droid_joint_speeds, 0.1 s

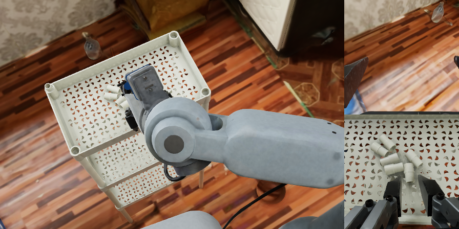R joints -69 -61 90 110 -152 -31 66, 381 -27 817, 57 10 -82, 18 -98 0, 23. L joints 40 -46 -31 -70 -14 36 48, 658 450 382, 74 -32 -59, -37 -93 3, 101. Camera -2 -5 1658, 37 -8 -92, -32 -95 -5

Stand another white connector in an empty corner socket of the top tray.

[-0.15, -0.01, 0.09, 0.00, 0.00, 0.12, 0.12, 0.77, 0.00, 0.00, 0.00, 0.00, 0.00, 0.00, 0.00, 0.00]
